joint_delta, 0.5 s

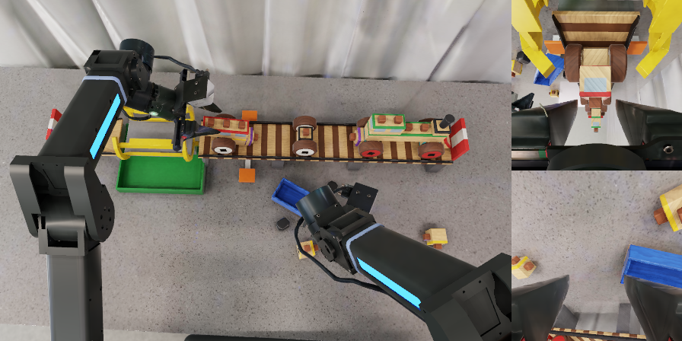R joints 28 107 45 -26 24 52, 273 -186 89, 21 -36 -91, 43 87 -24, 57. L joints -3 152 130 -66 51 89, 500 89 156, -3 -79 -62, 100 -4 0, 46. Camera 150 3 845, 33 1 -94, -1 -100 -1

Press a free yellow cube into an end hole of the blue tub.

R521528567469365324501 L500500500500500500501
